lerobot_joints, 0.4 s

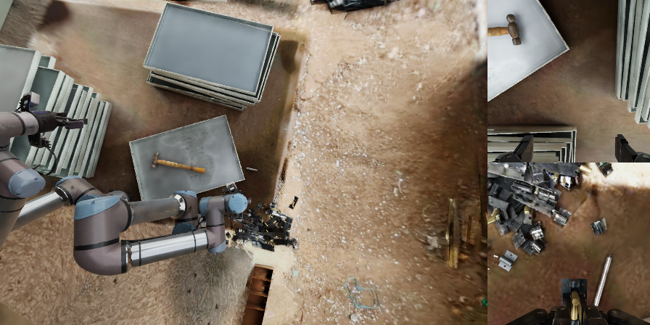R joints 21 -113 143 -120 -91 -81, 224 -448 98, 0 0 -100, -23 97 -1, 11. L joints 71 -125 112 -102 -82 -15, 376 295 410, 45 -1 -89, 2 100 0, 88. Camera 283 -453 1211, 13 4 -99, 28 -96 0
{"right_j1.pos": 21.3, "right_j2.pos": -113.0, "right_j3.pos": 142.7, "right_j4.pos": -119.7, "right_j5.pos": -90.5, "right_j6.pos": -81.2, "right_grip.pos": 12, "left_j1.pos": 71.2, "left_j2.pos": -125.3, "left_j3.pos": 111.7, "left_j4.pos": -101.6, "left_j5.pos": -82.0, "left_j6.pos": -15.0, "left_grip.pos": 100}

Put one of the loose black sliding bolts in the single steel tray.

{"right_j1.pos": 36.7, "right_j2.pos": -105.2, "right_j3.pos": 140.3, "right_j4.pos": -125.0, "right_j5.pos": -90.5, "right_j6.pos": -73.1, "right_grip.pos": 0, "left_j1.pos": 71.2, "left_j2.pos": -125.3, "left_j3.pos": 111.7, "left_j4.pos": -101.6, "left_j5.pos": -82.0, "left_j6.pos": -15.0, "left_grip.pos": 100}
